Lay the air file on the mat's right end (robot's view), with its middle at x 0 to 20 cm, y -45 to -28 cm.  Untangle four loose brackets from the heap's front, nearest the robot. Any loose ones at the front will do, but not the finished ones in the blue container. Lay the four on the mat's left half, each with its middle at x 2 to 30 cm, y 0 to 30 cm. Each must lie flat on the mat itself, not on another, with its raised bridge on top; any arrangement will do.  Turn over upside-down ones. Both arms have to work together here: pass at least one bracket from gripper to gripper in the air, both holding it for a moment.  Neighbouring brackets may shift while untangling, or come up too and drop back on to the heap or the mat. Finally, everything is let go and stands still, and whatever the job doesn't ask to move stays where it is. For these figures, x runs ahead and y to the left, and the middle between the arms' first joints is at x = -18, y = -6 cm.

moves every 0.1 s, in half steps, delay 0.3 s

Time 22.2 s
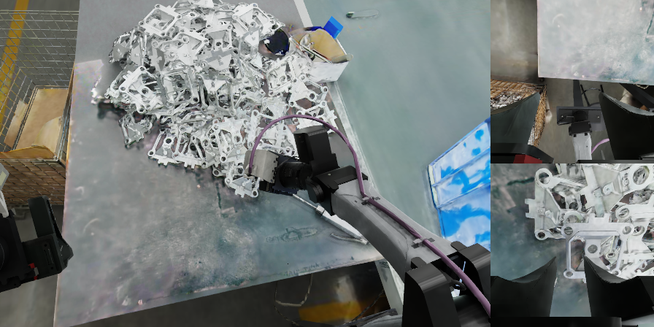C564 R516674327438570536518468593038 L422620268486589543596501528087

R493536507
R498526504
R502516499
R504508499
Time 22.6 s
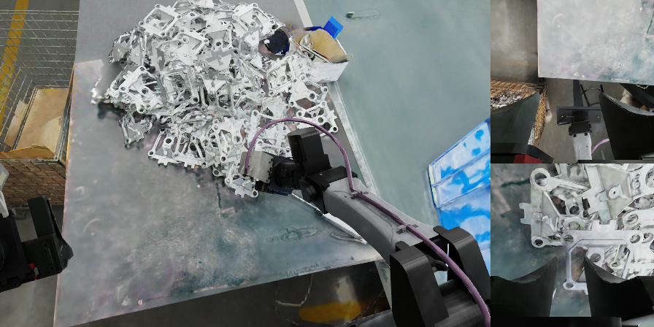C564 R514679329438569536518468593038 L422620268486589543596501528087

R504506502
R506506501500504497462
R506506501499504496462
R506508501499504496484
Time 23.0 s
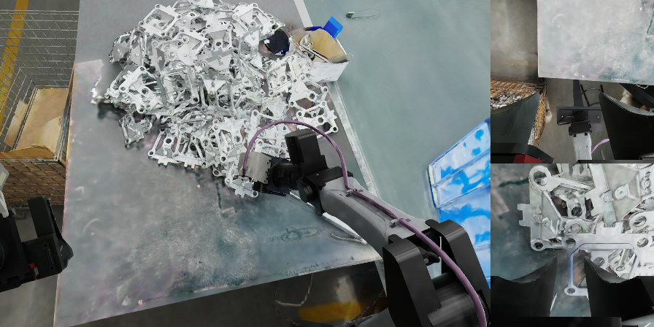C564 R513681329438570535518469593038 L422620268486589543596501528087

R506506501499504496494
R506506501499504496494
R506506501499504496494
R510494497
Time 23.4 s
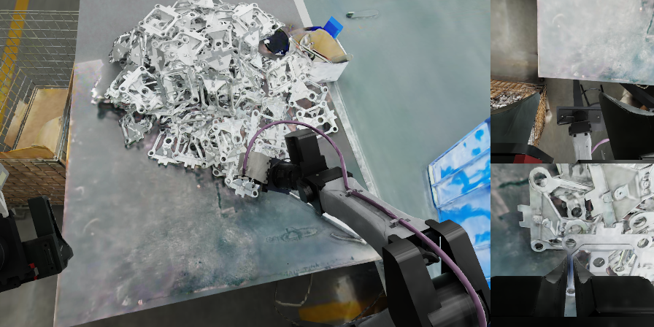C564 R513681329437570535518469593007 L422620268486589543596501528087

R516480491
R520466486
R521450485
R522430489507502500494
R523414494511502502494
R520402498514502502494
R520394500515502504494
